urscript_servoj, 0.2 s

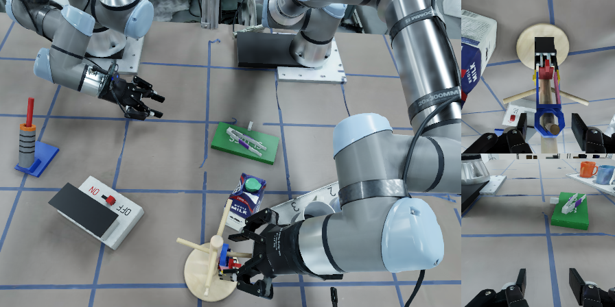R joints 63 -84 152 -120 -39 -136, 299 -144 51, 1 87 -50, 100 -1 0, 56. L joints -92 -136 -50 -89 54 -81, 765 49 215, -10 -59 -80, 99 -17 1, 56. Camera 881 -1 772, -51 8 -86, 2 100 8
servoj([1.0926, -1.4696, 2.6573, -2.0939, -0.6844, -2.3760]) # right
rq_move(92) # right
servoj([-1.6132, -2.3722, -0.8694, -1.5463, 0.9478, -1.4103]) # left
rq_move(92) # left

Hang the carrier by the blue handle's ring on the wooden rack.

rq_move(94) # right
servoj([-1.6122, -2.3749, -0.8607, -1.5567, 0.9475, -1.4073]) # left
